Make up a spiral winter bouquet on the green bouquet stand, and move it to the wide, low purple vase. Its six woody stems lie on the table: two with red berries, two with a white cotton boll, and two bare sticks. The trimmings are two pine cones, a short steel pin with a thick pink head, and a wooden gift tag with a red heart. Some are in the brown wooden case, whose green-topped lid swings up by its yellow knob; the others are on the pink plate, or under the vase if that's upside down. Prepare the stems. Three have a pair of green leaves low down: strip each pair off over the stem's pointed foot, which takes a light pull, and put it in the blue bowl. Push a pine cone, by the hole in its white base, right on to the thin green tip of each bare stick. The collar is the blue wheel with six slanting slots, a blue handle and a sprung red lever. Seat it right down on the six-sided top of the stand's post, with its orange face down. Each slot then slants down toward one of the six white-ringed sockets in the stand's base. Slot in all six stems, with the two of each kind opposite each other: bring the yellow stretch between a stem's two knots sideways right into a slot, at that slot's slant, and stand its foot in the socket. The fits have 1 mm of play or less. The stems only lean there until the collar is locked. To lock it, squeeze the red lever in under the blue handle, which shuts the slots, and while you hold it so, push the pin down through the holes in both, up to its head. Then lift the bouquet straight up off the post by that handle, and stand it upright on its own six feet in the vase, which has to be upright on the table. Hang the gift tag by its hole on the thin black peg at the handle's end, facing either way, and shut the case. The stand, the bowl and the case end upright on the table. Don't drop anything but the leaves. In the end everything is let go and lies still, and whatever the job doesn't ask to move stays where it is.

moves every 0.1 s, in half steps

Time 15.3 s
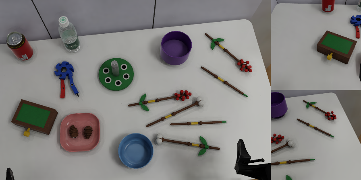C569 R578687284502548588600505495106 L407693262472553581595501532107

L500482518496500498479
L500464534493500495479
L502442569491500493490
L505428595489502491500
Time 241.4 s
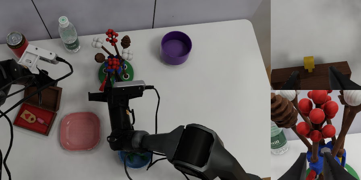C569 R480717345482520596597517514019 L423726344511594533595500469034

L493496493
L493496495
L493496495
L493496495
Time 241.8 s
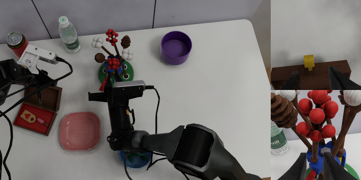C569 R480717345482520596597517514019 L423726344510594533595500470034

L494498497
L496498500
hold
hold
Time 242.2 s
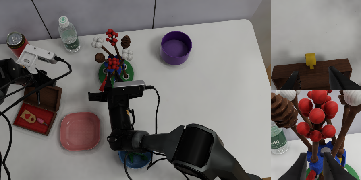C569 R480717345482520596597517514019 L422726343510594532595500470034

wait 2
R506512501491498505500 L503506494498494498494
R512522501485496508500 L503510488496486498494
R522530501472494515500 L503518478493474495500
R530532502466492518500 L502524468489464495500
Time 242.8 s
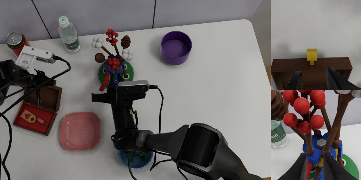C569 R483720344480528594596523514019 L421727341508595531598498480029

R536516500461492524500 L506528464487460494500
R537502496463492526500 L509526463489458495500
R539486495464492530500 L509526463489458495500
R539480493464494532500 L507526463490456497500
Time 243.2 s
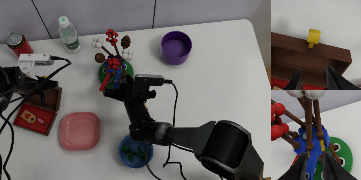C569 R491719344472543586591541509019 L421730335504597525600495505029

R544486499464494530500 L506526464490456497500
R545496507462496528500 L504524464492456499500
R545520526461496522500 L504522464494458499500
R544538539462496518500 L504522464494460499500
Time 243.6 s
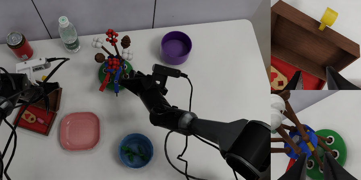C569 R499719346465555576583555498019 L421733329498598520595495531029

R530538532471496511500 L505518474496472500500
R530540534471496507500 L505516476498472500500
R534548536467494504500 L505516474498470500500
R534550534469494502500 L505516476498472500500
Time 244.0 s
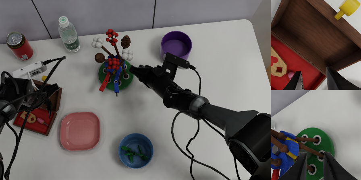C569 R506724352461565566580559489019 L421735325495598517587496548029

R546558524466496498500 L503516476498472500500
R555562515464496496500 L503516474498470502500
R550556506466496494500 L503516476498474502500
R554560500469496492500 L503516474500474502500
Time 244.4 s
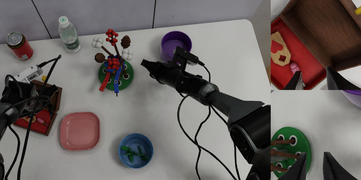C569 R514732355462576553581555479019 L420737321491598515578498563029

R557564495469498492500 L501516472500474502500
R558564491469498490500 L501514474500474502500
R558562487469500490500 L501516472500468502500
R554558486471500490500 L500516468502464502500
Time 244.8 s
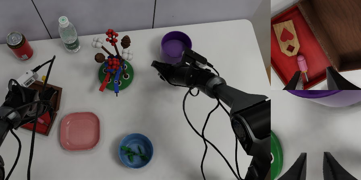C569 R524741354466585541583548471019 L419738317487598513565499576029

R530532485472498495510 L502516468502466502500
R506506485474494497510 L501514472502472502500
R495480477468494496505 L504510482502484502500
R497470471461496493500 L505508491500494502500
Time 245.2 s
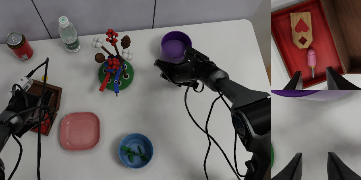C569 R525741352466589530584543467028 L419739313483598511553499585029

R503482474469498492500 L505508495
R515484476473500489500 L505508495
R520484480477502487500 L505508495
R522482483479502487500 L505508495
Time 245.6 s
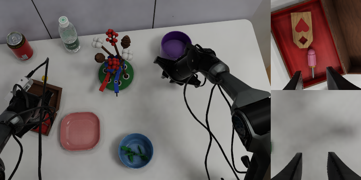C569 R526736348471594515586533460028 L419739313483598511552499585029

R520484484481502488500 L504506497
R516490488487502490500 L502504498
R515490492489502493500 L502504498
R517492492491504493500 L500504498
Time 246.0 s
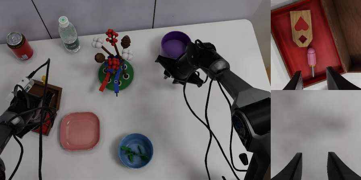C569 R528734347475596509586527457028 L419740313483598511553499585029

R517490492491504491500
R519490492489504491500
R519488494491504491500
R515490496493502493500
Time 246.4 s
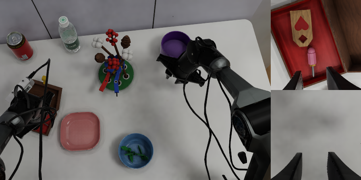C569 R530733346479597506586522455028 L419740313483598511553499585029

R510496497495500495500
R508498499
R506500499
R506500499
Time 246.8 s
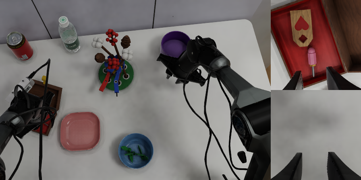C569 R530732346479598505587521455028 L419740312483598511553500585029

R506500499
R506502499
R506504499
R504504500
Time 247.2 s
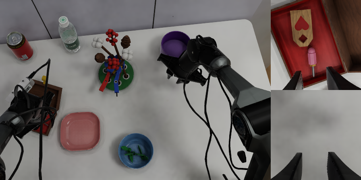C569 R531732345480598505587520455028 L419740312483598511553500585029

hold
hold
hold
hold
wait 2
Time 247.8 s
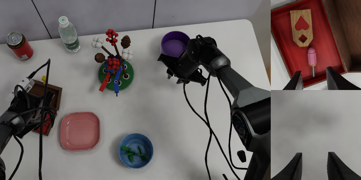C569 R531732345480598504587520455028 L419740312483598511553500585029

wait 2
L498512502
L494524501500502500500
L489538505
L489546507500504500500
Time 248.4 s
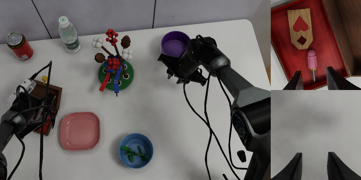C569 R531732345480598504587520455028 L419744313483598511554500584029

L489546507
L489542507
L491534505
L494526503
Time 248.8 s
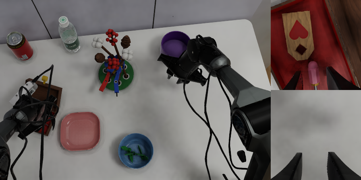C569 R531732345480598504587520455028 L417751314483598511556500583029

L496514502
L498506502
hold
hold
L498500500500498498494
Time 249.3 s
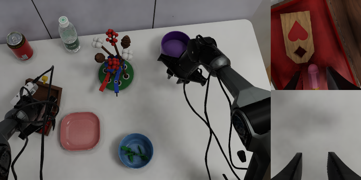C569 R531732345480598504587520455028 L417752314483598511556500583027

L498500500500498498494
L498500500500498500488
L500500500500498500488
L500500500500500500490
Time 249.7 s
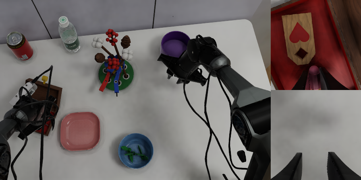C569 R531732345480598504587520455028 L417752314483598511555500583012

L500500500500500500493
L500500500500500500494
L500500500500500500495
L500500500500500500495
L500500500500500500504
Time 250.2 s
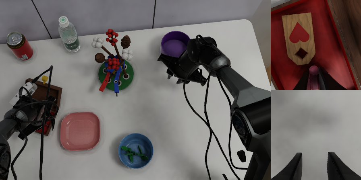C569 R531732345480598504587520455028 L417752314483598511555500583011

hold
L500484500
L500468500
L503444506
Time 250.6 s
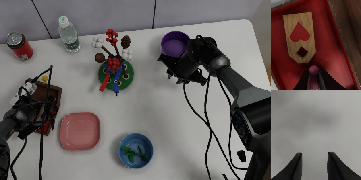C569 R531732345480598504587520455028 L417751314483598511555500583011

L505424513504502500500
L515420540512508499500
L527422562518514500500
L540432573520520500500
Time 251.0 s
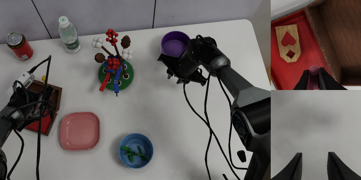C569 R531732345480598504587520455028 L419740320484597518558495581011

L546440574518522500500
L548446570516522502500
L560452556512526501500
L572460541508528501500
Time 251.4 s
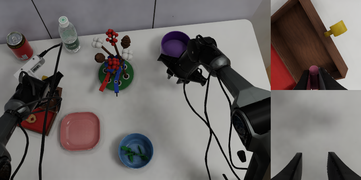C569 R531732345480598504587520455028 L425733331486595528567488574011

L571466531504528502500
L579474515500528500500
L584478502496530500500
L588482492494530499500
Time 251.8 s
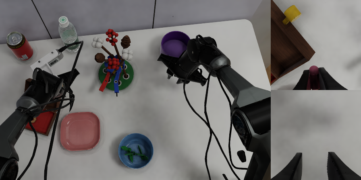C569 R531732345480598504587520455028 L437729334490595530578488562011

L590482491496530500500
L592482493500530498500
L593480493502530496500
L595478499506528497500
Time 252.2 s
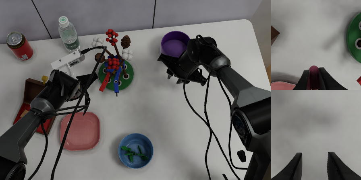C569 R531732345480598504587520455028 L453727333497595531588488547011

L594476505509526495500
L596474507511526495500
L568480508509518495500
L570480508511520495500
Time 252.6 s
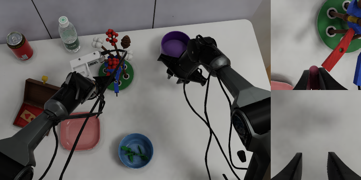C569 R531732345480598504587520455028 L466725333502594534592485535011

L579478510511522495500
L593474511513526495500
L600480506512532499500
L599486498510534503500
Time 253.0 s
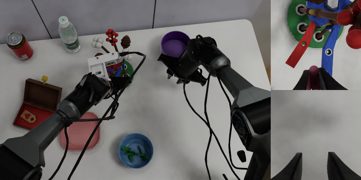C569 R531732345480598504587520455028 L477723334507592537595483524011

L583492496505530505500
L576504487501534512500
L569516476496536520500
L563532461489538525500
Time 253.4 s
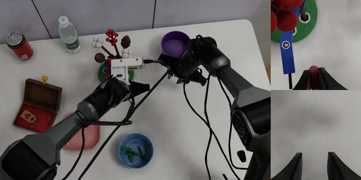C569 R531732345480598504587520455028 L492726331509593535599489504011

L556542452485538526500
L534528466490526519500
L537526464490526513500
L545528459490526513500
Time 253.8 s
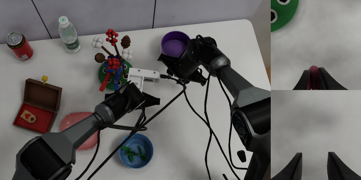C569 R531732345480598504587520455028 L497732326503596528599499490011

L545524461491524511500
L556524456491526507500
L564524455492524503500
L570524454492524501500
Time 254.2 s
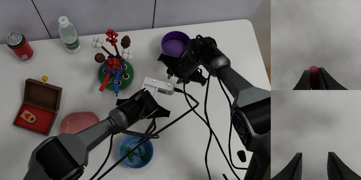C569 R531732345480598504587520455028 L506739319502598521597503475011

L576522455496524498500
L573518458498522496500
L569514466499518494500
L555506476501512492500
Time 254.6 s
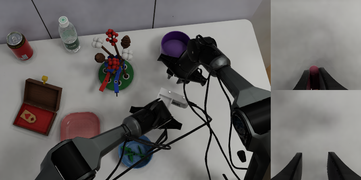C569 R531732345480598504587520455028 L516744312504598518594503465011

L542510485501508492500
L533512490501506492500
L529514491501506494500
L527512491503506494500
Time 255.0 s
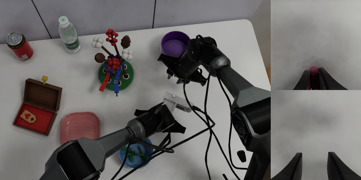C569 R531732345480598504587520455028 L519747311506598518593501463011

L525508491503504494500
L519506494
L513510495
L508514497
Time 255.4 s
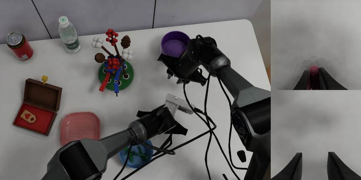C569 R531732345480598504587520455028 L521749311508598519592500461011

L506514497
L506508497
L506502497
L506498497
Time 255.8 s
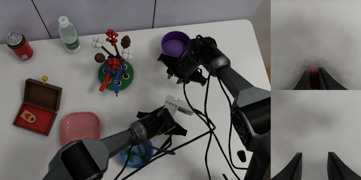C569 R531732345480598504587520455028 L521751310509598518592499461011

L506496497
L506496497
L504496497
L504496498
L502496498
hold
hold
hold
L502496502
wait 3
L502500502
L502502502
L502508502
L502512502
L500514502
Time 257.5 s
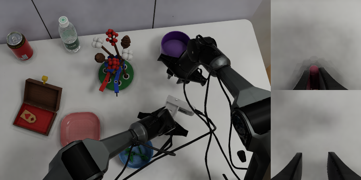C569 R531732345480598504587520455028 L522751310510598519592498461011

L498516500
L496518500
L494516497
L494516497500500504516
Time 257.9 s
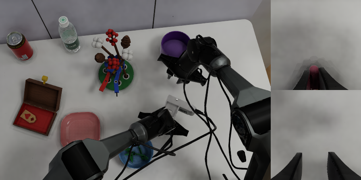C569 R531732345480598504587520455028 L523751310511598519592498461014

L494516497498500504516
L494516497498500504509
L494514499
L496508500
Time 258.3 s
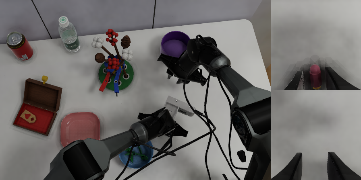C569 R531732345480598504587520455028 L522753310509598519592499461026

hold
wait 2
L496488498
L495476491500502502500
L493460489
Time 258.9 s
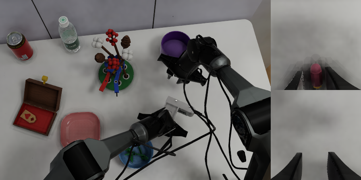C569 R531732345480598504587520455028 L522753310509598518592499461026

L493444487
L497442488
L499446488
L501464492
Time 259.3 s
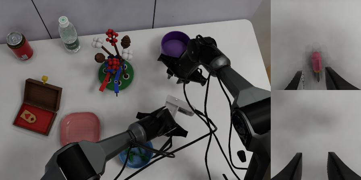C569 R531732345480598504587520455028 L521746308507598518592500461026

L505474495
L506480497
L506482499
L506482499
